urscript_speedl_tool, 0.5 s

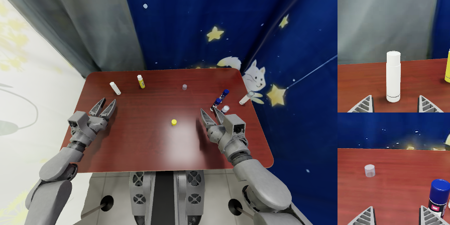R 174 483 239, -12 47 88, 99 1 13, 50. L -322 508 311, 15 26 95, 99 0 -16, 50. Base. Camera 563, -2 90 43, 100 2 0

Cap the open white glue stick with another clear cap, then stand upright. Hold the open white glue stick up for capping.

speedl(in_tool([0.027, -0.060, 0.105, 0.13, 0.00, -0.07]), a=5) # right
rq_move(146) # right
speedl(in_tool([0.000, 0.000, 0.000, 0.00, 0.00, 0.00]), a=5) # left
rq_move(145) # left
set_base([0.000, 0.000, 0.000])
